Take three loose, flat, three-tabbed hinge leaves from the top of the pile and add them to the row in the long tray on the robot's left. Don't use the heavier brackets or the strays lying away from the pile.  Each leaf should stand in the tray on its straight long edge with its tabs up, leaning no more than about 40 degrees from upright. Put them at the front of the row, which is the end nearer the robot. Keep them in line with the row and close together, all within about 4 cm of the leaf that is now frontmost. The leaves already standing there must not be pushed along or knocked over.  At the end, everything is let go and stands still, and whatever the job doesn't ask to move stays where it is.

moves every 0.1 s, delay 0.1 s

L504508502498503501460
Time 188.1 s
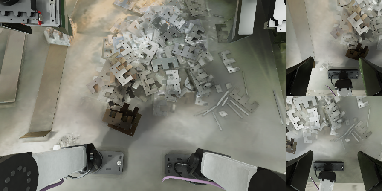C570 R553565306502589546600500495087 L447565312503587549600501493087

L508515503496507501460
L514529507493512502463
L519537510492517503488
L524546514490522504492
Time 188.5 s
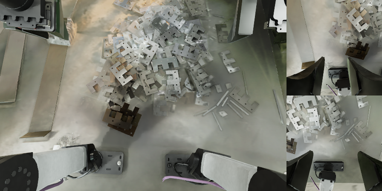C570 R553565306502589546600500495087 L450570313505590544599501487040

L526551517490525505500
L527553518490527505500
L527554518490528504500
L527554517489528504500
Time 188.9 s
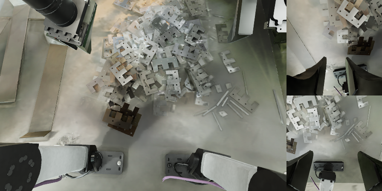C570 R553565306502589546600500495087 L458587316510595528593501464036

L528554517489528504500
L529555515488528503500
L529555513488528503500
L526550510489526503500
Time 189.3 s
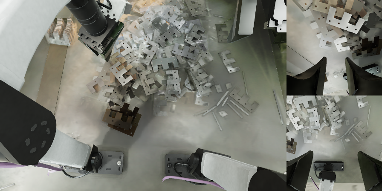C570 R553565306502589546600500495087 L466604321511599512580498441036

L523546507489524502500
L518535504491520501500
L514527502492516501500
L509514501495511500500
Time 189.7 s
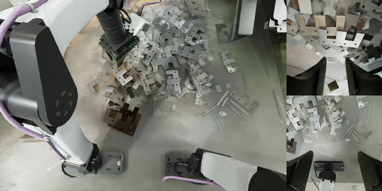C570 R553565306502589546600500495087 L473618325510600500566494425036

L506505500497507499500
L504499500499504499500
L504498499499503499500
L504498499498503499500
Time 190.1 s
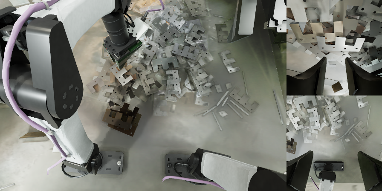C570 R553565306502589546600500495087 L474621325509600498562493422036

L504498498498503499500
L503498498498502499500
L502499495497501499500
L501500494497501500500
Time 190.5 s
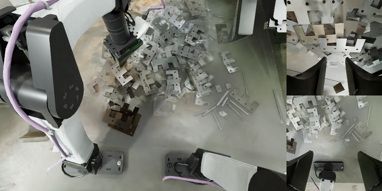C570 R553565306502589546600500495087 L475621327510600499561493421036

L500500494497500500500
L500500495
L500500496
L499500498
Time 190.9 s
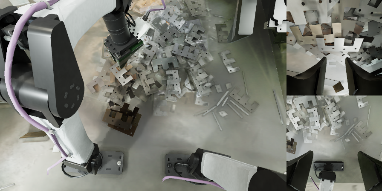C570 R553565306502589546600500495087 L475621325510599497560491420036

hold
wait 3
L504508499501500499500
L507515497501500497500
L507518497501499497500
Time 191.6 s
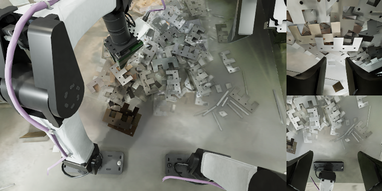C570 R553565306502589546600500495087 L475621325510599496560491420036

L507521498502499497500
L506518502503499498500
L506518503504499498500
L506516504504499498500
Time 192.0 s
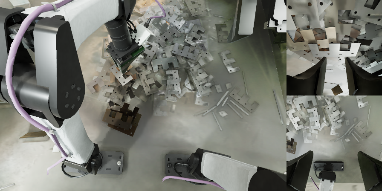C570 R553565306502589546600500495087 L476626323512599494559488420036

L504513503503498498500
L504511504503498499500
L503511503502498499500
L503512501
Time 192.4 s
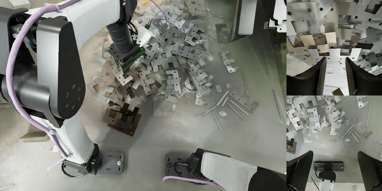C570 R553565306502589546600500495087 L477628324513599496559489420036

L502513500
L502513500
L502513500
L502513500
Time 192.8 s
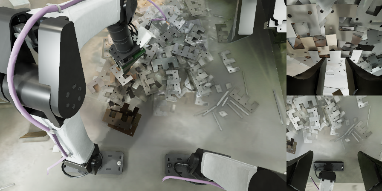C570 R553565306502589546600500495087 L477629324513599496558489420036

L502512500
L502511500
L502510500
L502509499
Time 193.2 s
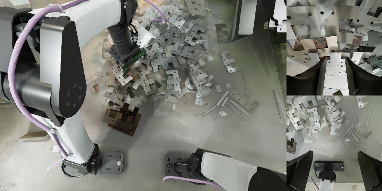C570 R553565306502589546600500495087 L477630324513599496558489420036

L502509499
L502509499
L502507500
L501504502
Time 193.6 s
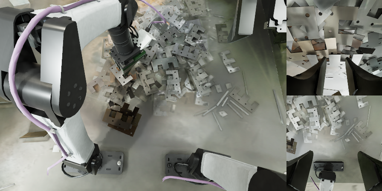C570 R553565306502589546600500495087 L478632323513599496559489420036

L501502501
hold
hold
hold
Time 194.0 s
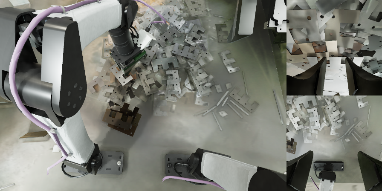C570 R553565306502589546600500495087 L478632324513599497560490421036

hold
L500500499500500500464
L500500499500500500464
L500500498500500500480
L500500499500500500479
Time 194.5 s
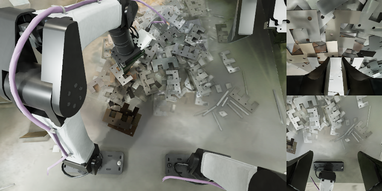C570 R553565306502589546600500495087 L478632324513599498560490421021

L500500498500500500479
hold
L500500498
L500500498
L498489499
L496477499
L488465502504497498490
L479453505509494495490
L469448513517490491490
L458448518523487489490
L455458518525486489490
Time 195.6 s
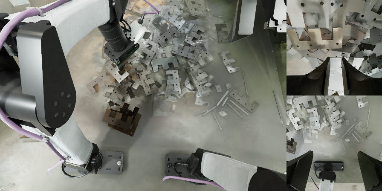C570 R553565306502589546600500495087 L472624325518598506566492425021

L458467522527487488490
L461470526529488488490
L461468531532489489490
L459466535533489490490
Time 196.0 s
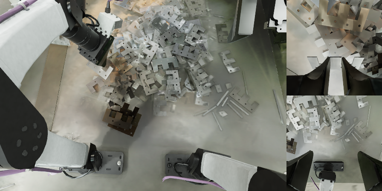C570 R553565306502589546600500495087 L458619326526593527579496439021

L458465537534489490490
L455467538534489491490
L454468537534489492490
L451469538534489492490
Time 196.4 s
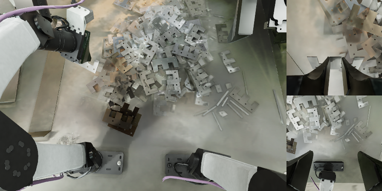C570 R553565306502589546600500495087 L444617331529581552588499453021

L449468540534489493490
L445470541534489494490
L442475541533489494490
L441486540529491495490
